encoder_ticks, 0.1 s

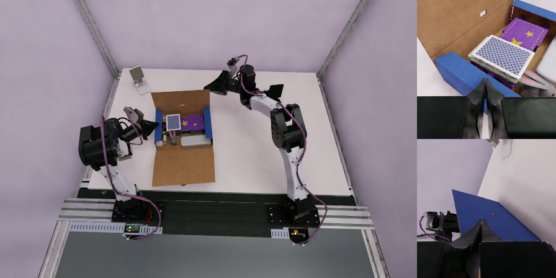R joints 21 137 104 23 -44 56, 523 52 159, 39 91 -13, 37 -28 -88, 0. L joints 19 106 27 69 66 7, 369 277 79, 68 -73 -8, -73 -68 2, 0. Camera -187 29 930, 49 1 -87, 3 -100 0
2292,3607,3226,2310,1543,2687,0,2268,3249,2356,2830,2803,2130,0

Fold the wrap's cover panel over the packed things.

2305,3578,3218,2302,1519,2684,0,2262,3270,2356,2749,2810,2137,0
